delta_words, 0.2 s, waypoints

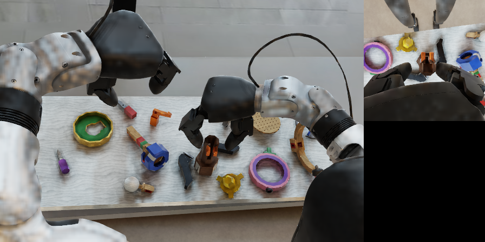R 144 649 473, 2 96 -26, -100 2 0, 39, tips -22 74 125, -20 121 117, -53 60 56. L 2 485 429, 8 97 23, 93 -16 34, 46, tips 4 55 129, 4 109 133, 42 40 58. Camera 780, 11 78 62, 99 -14 0

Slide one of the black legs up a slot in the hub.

R up 9 away 2 tipaway 0 open 6t500501500i500500500 L right 0 tipaway 0 open 5t500501500i500499500
